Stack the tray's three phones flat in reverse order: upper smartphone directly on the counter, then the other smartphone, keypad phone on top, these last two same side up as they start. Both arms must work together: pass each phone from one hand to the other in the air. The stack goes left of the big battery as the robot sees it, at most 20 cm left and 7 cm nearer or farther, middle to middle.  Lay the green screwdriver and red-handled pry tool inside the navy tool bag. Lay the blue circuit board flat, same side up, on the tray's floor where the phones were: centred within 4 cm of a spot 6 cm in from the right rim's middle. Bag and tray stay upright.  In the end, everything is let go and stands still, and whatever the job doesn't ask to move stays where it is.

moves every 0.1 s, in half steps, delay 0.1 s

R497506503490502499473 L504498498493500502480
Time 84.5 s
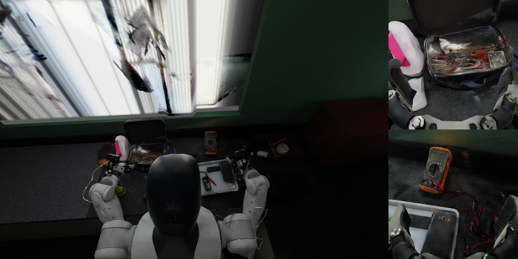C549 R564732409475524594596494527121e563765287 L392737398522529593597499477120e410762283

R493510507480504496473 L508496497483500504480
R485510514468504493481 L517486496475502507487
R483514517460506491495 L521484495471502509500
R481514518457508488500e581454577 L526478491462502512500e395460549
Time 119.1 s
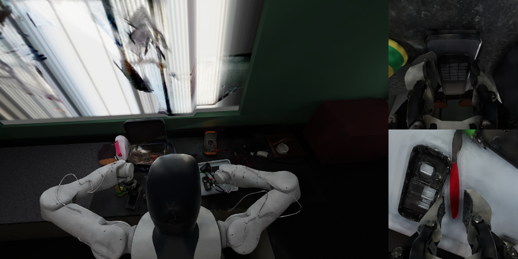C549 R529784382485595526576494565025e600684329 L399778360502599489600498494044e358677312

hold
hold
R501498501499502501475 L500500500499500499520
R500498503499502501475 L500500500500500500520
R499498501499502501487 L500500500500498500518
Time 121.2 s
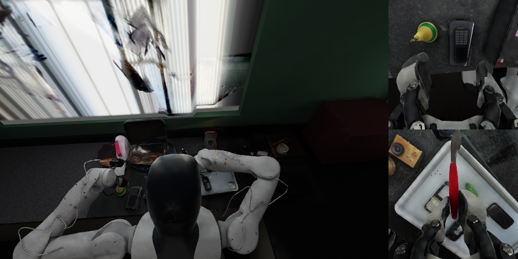C549 R487754396470589534560489580011e579675346 L393739356501596528600500495063e350693276

R378486538512480505490
R378492538513480506490
R379502543513480506490
R379508543512480508490e407540530
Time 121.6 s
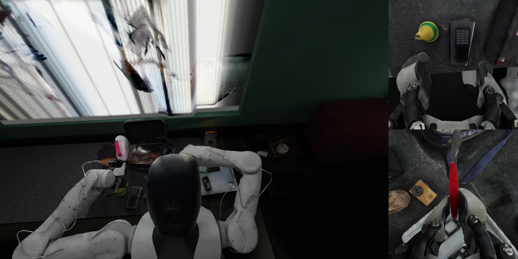C549 R462750404461584537548484586011e561678354 L392738356501596529600500495063e350693274

R379512543512480508490e405548525
R379516540510480506490
R379516540512482505490
R379514543513482506490
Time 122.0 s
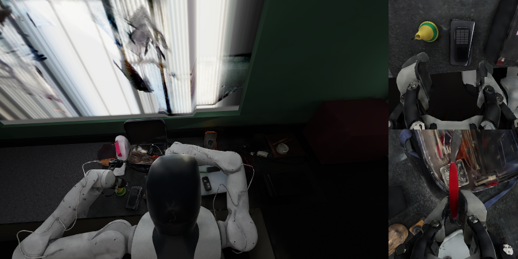C549 R437752412451579538535478591011e542686358 L392738355501596529600500495063e350693274

R390514539512482505490e393550488
R404516535509486505490e397552478
R431512524506492505490
R454506515504494504490
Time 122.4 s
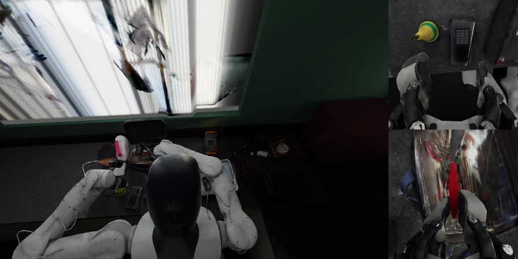C549 R415754419444574537525472593011e522694356 L392738355501596529600500495063e350693274

R481502510
R496502504
hold
hold
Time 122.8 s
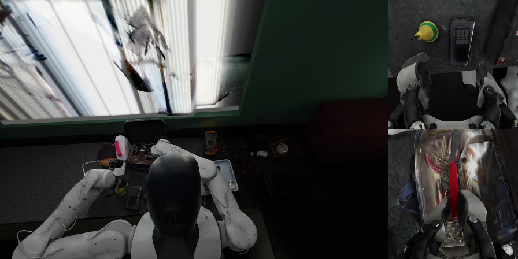C549 R411754421442573537523471593011e515696353 L392738355501596529600500495063e350693274

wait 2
R495528506
R489552512501502499490
R492564506
R494558500
R500544500
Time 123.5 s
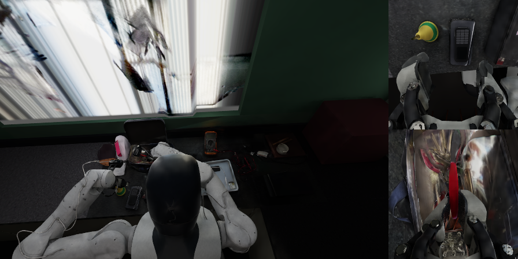C549 R410763423443572538524470592011e510701351 L392738355501596529600500495063e350693274

R500530500
R500514500
R499504499
hold
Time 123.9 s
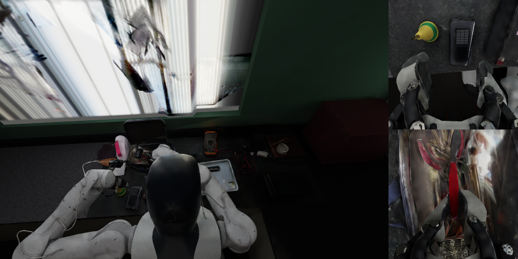C549 R410768423443573538524470592011e509704350 L392738355501596529600500495063e350693274

hold
R500502497500500500516
R501502499500500500516
R500500500499500499513
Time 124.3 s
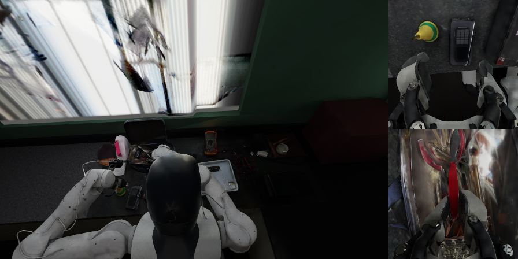C549 R410769422443573538524470593017e509704350 L392738355501596529600500495063e350693274

R503500503
hold
hold
hold
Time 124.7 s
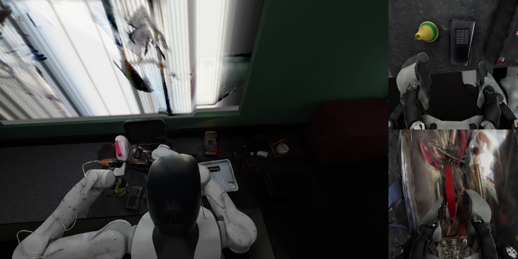C549 R410769422443573538523471593023e509704350 L392738355501596529600500495063e350693274

R507468495
R512438489
R530412481
R545408473499498499500
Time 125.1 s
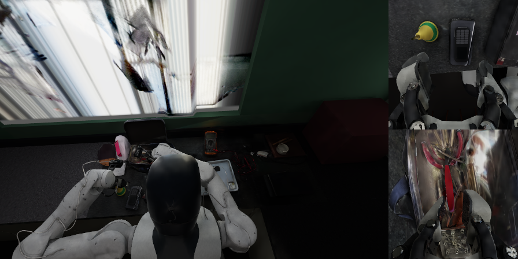C549 R412762421444573538524471593023e515699353 L392738355501596529600500495063e350693274

R582434468496496496500
R607462464494494492500e626480524
R625484464492496491500e630496514
R619488459490496494500
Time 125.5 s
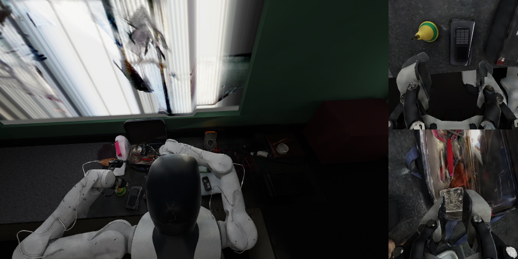C549 R430751414446577534521473594023e537691358 L392738355501596529600500495063e350693274

R624492460490496491500
R624488463491496492500
R627492466491496492500e609504477
R628498467491496489500e603512468
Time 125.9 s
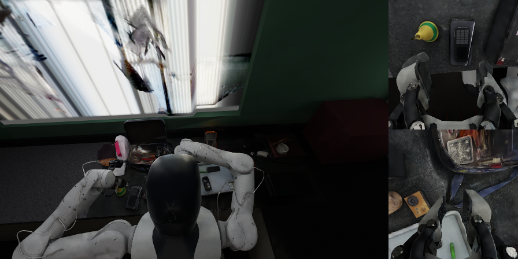C549 R455750406450583526517480596023e560689356 L392738355501596529600500495063e350693274

R627504474490496491500
R626508478488496489500
R628516491488498487500
R629522494488498487500e563520462
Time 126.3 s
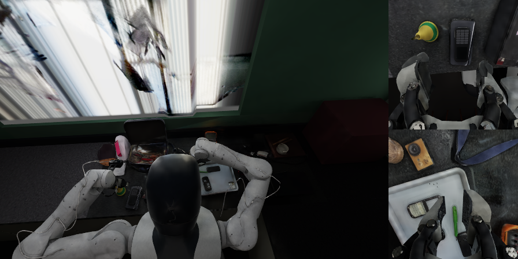C549 R481752400457588517512486598023e579691349 L392738355501596529600500495063e350693274

R625538498488498487500e553530464
R616550499488496489500
R571564502493500493500
R530572502
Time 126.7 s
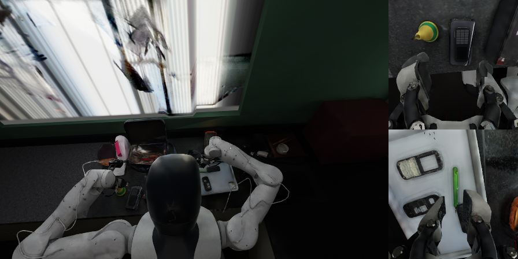C549 R505760400464593509508493599023e588694343 L392738355501596529600500495063e350693274

R504546496
R503518497
hold
hold
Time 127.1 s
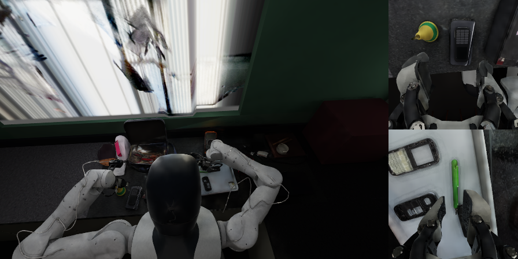C549 R507768399464593508509494599023e589698342 L392738355501596529600500495063e350693274

R502530504499498499500
R503560505
R503572500
R501568496
R500550497
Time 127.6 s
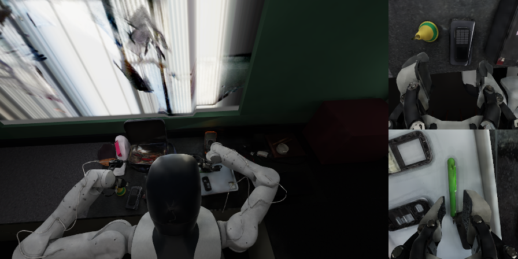C549 R507778401465593508508494599023e588701343 L392738355501596529600500495063e350693274

R500534497
R499516499
R500506497e500512497
Re501510499
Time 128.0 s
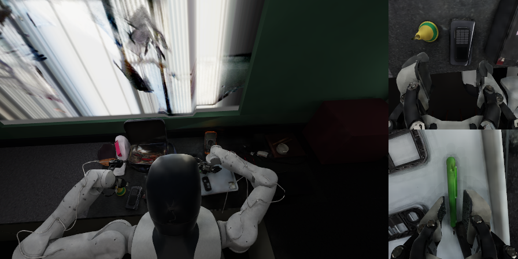C549 R507784400465593508508495600023e587704343 L392738355501596529600500495063e350693274

hold
hold
hold
R500500500501498501476
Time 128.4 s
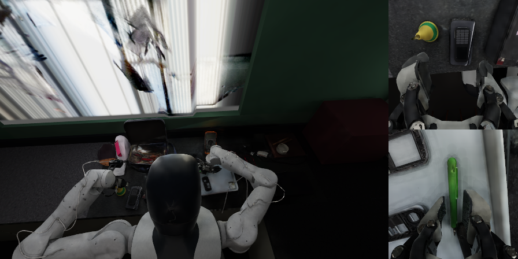C549 R507784400465593508508495600023e587705343 L392738355501596529600500495063e350693274

R499500499501498501476
R497500497501500501486
R499500499501500501491
R500500500500498500491
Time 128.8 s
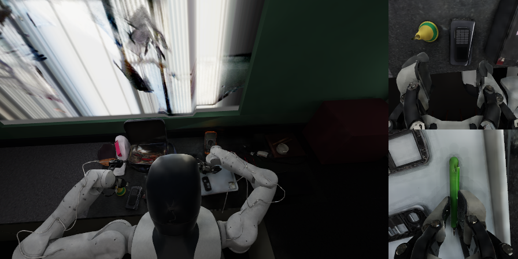C549 R507784400464593508508494600010e587705343 L392738355501596529600500495063e350693274

R500500500500498500491
hold
R497466500
R494430500
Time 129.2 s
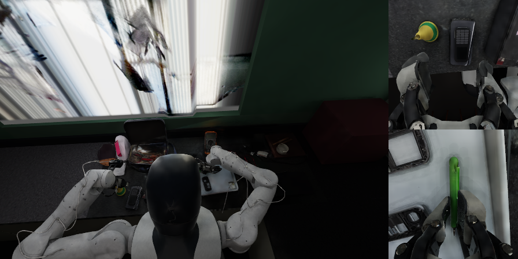C549 R507783400465593507507495600010e588705343 L392738355501596529600500495063e350693274

R468402503506502505491
R444396503509502508491
R410408495511502512491
R386420495514502515491e465502525
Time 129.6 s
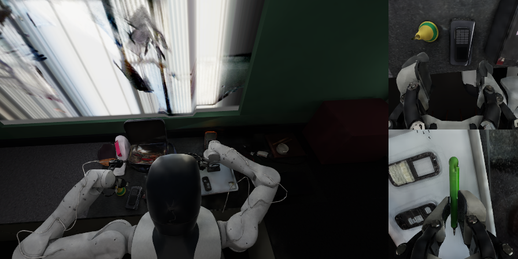C549 R499765400461592512510492599010e587700344 L392738355501596529600500495063e350693274

R372436493512500516491e450514533
R368448498512500516491
R364464508512502513491
R365476516512502513491
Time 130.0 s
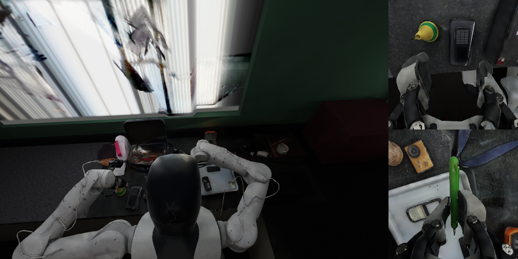C549 R474753401452585521514484598010e576700351 L392738355501596529600500495063e350693274

R365492525511502512491e402528536
R367504532509502511491e393534528
R366512531506502511491
R367512535506502511491
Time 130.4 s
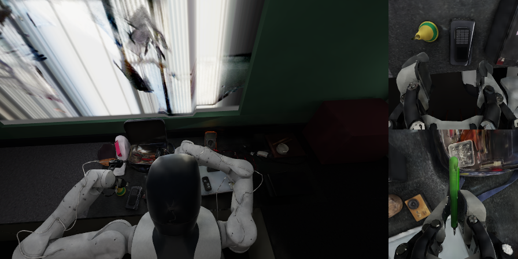C549 R447751407446579529518477596010e556704357 L392738355501596529600500495063e350693274

R369514536508502509491
R370516537508502509491
R380516533508502509491e376518480
R391514529506502508491e376514470
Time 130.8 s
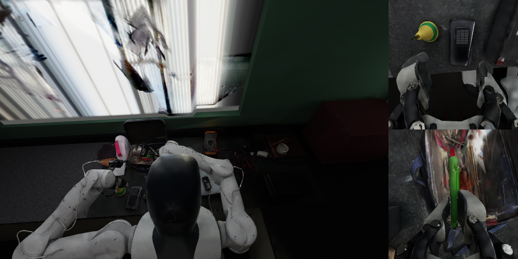C549 R421752415441572535522472594010e532706357 L392738355501596529600500495063e350693274

R422510516502502507491
R450506511
R479504508
R493500502
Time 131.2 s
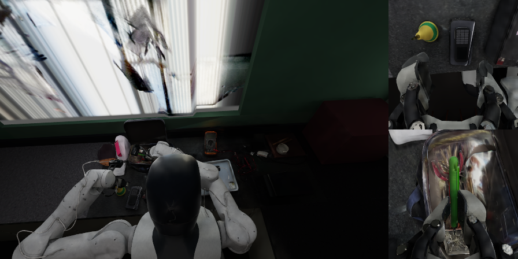C549 R407754419438569537524472593010e516707353 L392738355501596529600500495063e350693274

hold
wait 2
R493524505503500500491
R489550509
R492564503
